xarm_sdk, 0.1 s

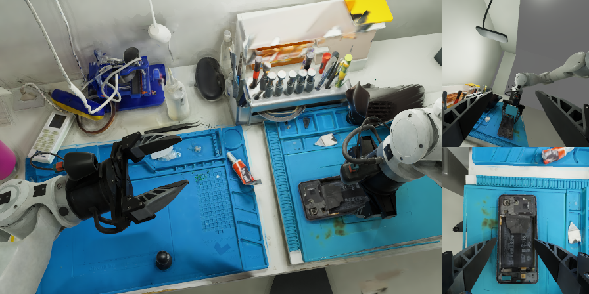R 295 -284 54, 0 20 -98, 100 -2 -1, 69. L 332 34 259, 5 -95 29, -96 4 29, 79. Camera 95 13 851, 39 -7 -92, -18 -98 0
right.set_servo_cartesian([294.7, -284.1, 53.7, -179.7, -11.4, 88.9])
right.set_gripper_position(732)
left.set_servo_cartesian([332.1, 34.0, 258.8, 44.5, -65.7, 45.7])
left.set_gripper_position(846)

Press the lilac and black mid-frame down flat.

right.set_servo_cartesian([299.0, -282.5, 54.7, -179.8, -11.4, 88.8])
right.set_gripper_position(748)
left.set_servo_cartesian([332.2, 34.1, 258.7, 44.5, -65.7, 45.7])
left.set_gripper_position(850)
